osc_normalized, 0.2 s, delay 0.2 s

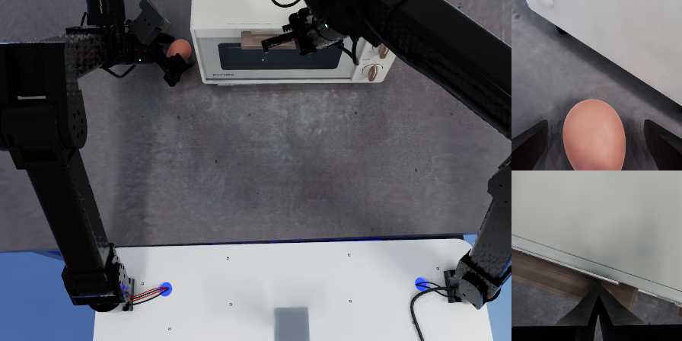R 381 -29 202, 46 14 -88, 31 -95 1, 0. L 482 208 23, 42 -58 -69, -80 -60 1, 75. Camera -44 59 789, 32 0 -95, -3 -100 -1

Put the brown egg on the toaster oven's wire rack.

[0.004, -0.002, 0.000, -0.007, -0.002, 0.000, 1.00, 0.000, 0.000, 0.000, 0.000, 0.000, 0.000, -0.69]
